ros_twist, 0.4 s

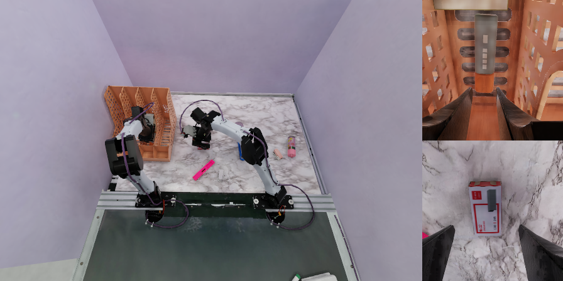R 319 65 49, -2 33 -94, 100 2 -1, 71. L 332 381 48, 35 2 -94, -2 -100 -2, 25. Camera -180 34 939, 50 -1 -86, 1 -100 2

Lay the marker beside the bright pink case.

right_twist: {linear: {x: 0.000, y: 0.004, z: -0.029}, angular: {x: 0.00, y: 0.00, z: 0.00}}
right_gripper: {position: 0.072}
left_twist: {linear: {x: 0.001, y: 0.001, z: -0.014}, angular: {x: 0.00, y: 0.00, z: 0.00}}
left_gripper: {position: 0.026}
